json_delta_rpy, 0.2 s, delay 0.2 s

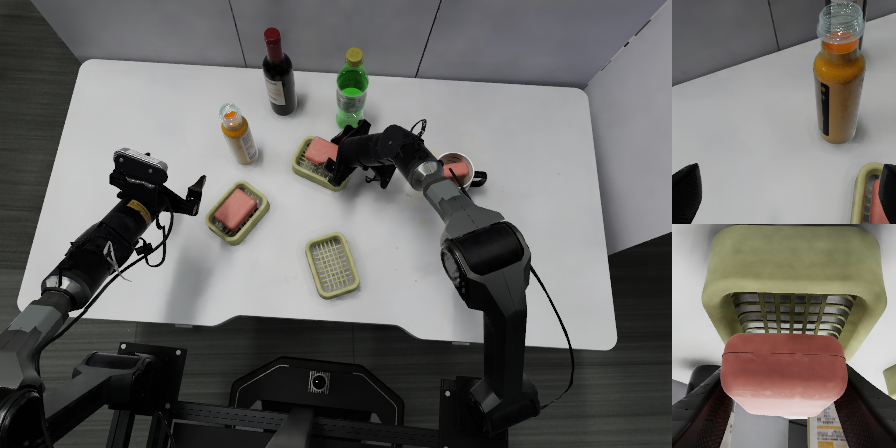R 457 3 65, 26 57 -78, -93 38 -4, 55. L 348 276 175, 82 -12 -57, -26 -95 -17, 98. Camera 41 -29 921, 30 1 -95, 8 -100 1

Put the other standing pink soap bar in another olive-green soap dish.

{"right": {"position": {"x": 0.1, "y": -0.1, "z": -0.5}, "grip": 0.42}, "left": {"grip": 1.00}}
